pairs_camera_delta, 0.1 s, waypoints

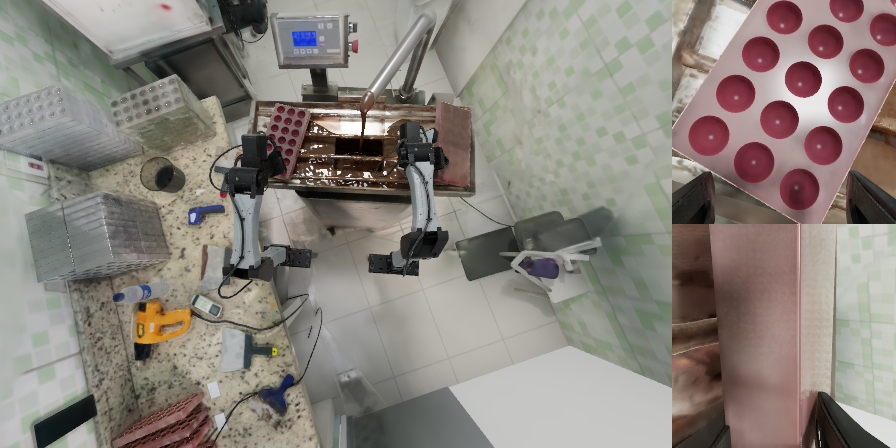R 356 -208 830, 80 -8 59, 59 -5 -81, 34. L -217 -205 813, -4 -40 91, 96 -27 -8, 65. Camera 1075, -4 -12 -99

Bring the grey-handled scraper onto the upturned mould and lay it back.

R: position x=-5 y=-6 z=-60 rotation rx=+4.6 ry=-4.3 rz=-0.5 grip=-34 | L: position x=+0 y=+0 z=+0 rotation rx=-0.3 ry=-0.5 rz=+0.1 grip=-1
